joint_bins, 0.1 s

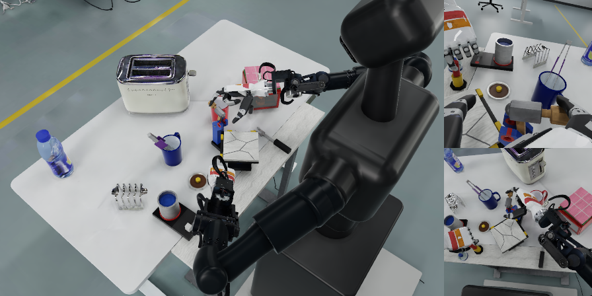R joints 31 -18 42 87 -75 -5 -11, 443 -11 193, 3 94 -34, 98 3 17, 88, tips -15 79 203, -18 189 212, -23 117 143, -43 121 142, -62 127 142. L joints -35 55 -14 -111 135 -2 1, 289 167 82, 0 1 -100, 51 -86 -1, 32, tips 1 119 183, 6 177 185, 14 135 130, 34 139 128, 53 146 128. Camera -84 644 1135, 37 -46 -81, -78 -63 0

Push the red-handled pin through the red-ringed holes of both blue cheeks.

128 128 128 128 128 128 128 220 128 128 128 128 128 128 128 128 128 128 128 128 128 128 128 128 127 129 130 129 129 128 102 128 128 128 128 128 128 128 128 128 128 128 128 128 128 128
